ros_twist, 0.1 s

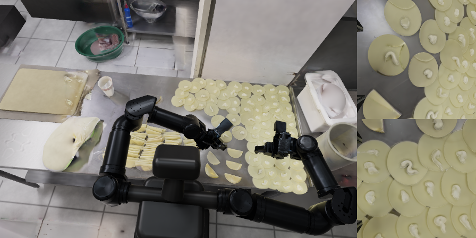R 282 -451 80, 10 -2 -99, -19 -98 0, 97. L 350 -214 60, 37 -43 -83, -75 -66 0, 85. Camera -118 -15 1148, 47 2 -88, 8 -100 2

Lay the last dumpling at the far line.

right_twist: {linear: {x: 0.000, y: 0.000, z: 0.000}, angular: {x: 0.00, y: 0.00, z: 0.00}}
right_gripper: {position: 0.098}
left_twist: {linear: {x: -0.001, y: 0.001, z: -0.060}, angular: {x: 0.00, y: 0.00, z: 0.00}}
left_gripper: {position: 0.081}
